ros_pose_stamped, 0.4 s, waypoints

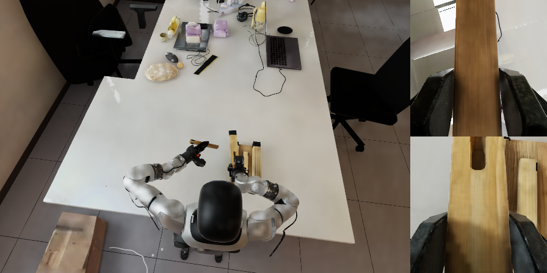R 283 -78 125, 74 8 -67, 10 -99 -1, 35. L 357 58 156, 73 -67 -14, 7 28 -96, 26. Camera -146 40 1057, 52 3 -86, 9 -100 3
right_pose: {position: {x: 0.2829, y: -0.0782, z: 0.1247}, orientation: {x: -0.913, y: -0.047, z: -0.405, w: 0.024}}
right_gripper: {position: 0.0349}
left_pose: {position: {x: 0.3575, y: 0.0582, z: 0.1562}, orientation: {x: -0.214, y: 0.725, z: -0.562, w: 0.336}}
left_gripper: {position: 0.0260}

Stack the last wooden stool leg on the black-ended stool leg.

right_pose: {position: {x: 0.2797, y: -0.0834, z: 0.0910}, orientation: {x: -0.916, y: 0.006, z: -0.402, w: -0.002}}
right_gripper: {position: 0.0000}
left_pose: {position: {x: 0.3582, y: 0.0474, z: 0.1572}, orientation: {x: -0.270, y: 0.660, z: -0.648, w: 0.267}}
left_gripper: {position: 0.0000}
